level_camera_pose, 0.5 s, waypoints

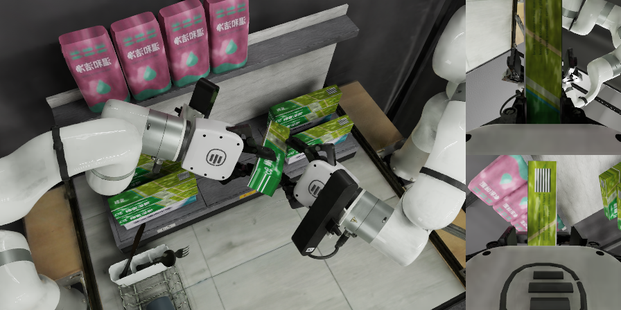R 102 657 390, -76 0 65, -35 84 -41, 73. L 64 621 353, 93 34 -9, 35 -84 42, 34. Camera 1070, 1 86 51, 100 -1 0
R525664347424500565465584459073 L516655338593534491535416542034

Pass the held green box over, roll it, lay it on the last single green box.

R526661347424500565465584459026 L519653335593534491535416541024
